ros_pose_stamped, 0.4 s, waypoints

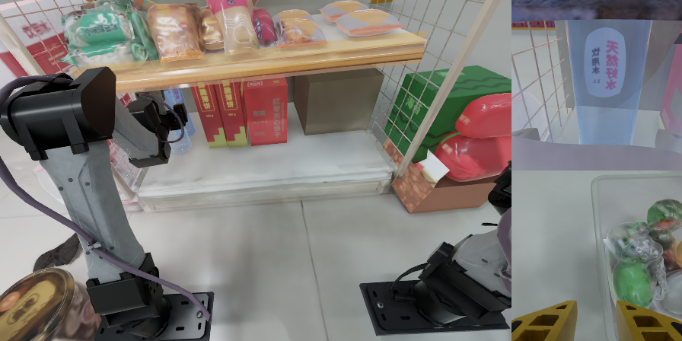R 39 -501 42, -41 -64 -65, -86 51 5, 25. L 549 328 161, 99 12 -2, 12 -99 -1, 76. Camera -94 20 481, 71 5 -70, -3 -100 -9
right_pose: {position: {x: 0.0392, y: -0.5010, z: 0.0416}, orientation: {x: 0.460, y: -0.785, z: 0.187, w: 0.371}}
right_gripper: {position: 0.0252}
left_pose: {position: {x: 0.5486, y: 0.3282, z: 0.1607}, orientation: {x: -0.711, y: -0.042, z: -0.700, w: 0.047}}
left_gripper: {position: 0.0764}

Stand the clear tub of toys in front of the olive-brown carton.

right_pose: {position: {x: 0.0198, y: -0.5195, z: 0.0084}, orientation: {x: 0.515, y: -0.762, z: 0.152, w: 0.363}}
right_gripper: {position: 0.0245}
left_pose: {position: {x: 0.5001, y: 0.3174, z: 0.2166}, orientation: {x: -0.675, y: -0.031, z: -0.736, w: 0.042}}
left_gripper: {position: 0.0604}
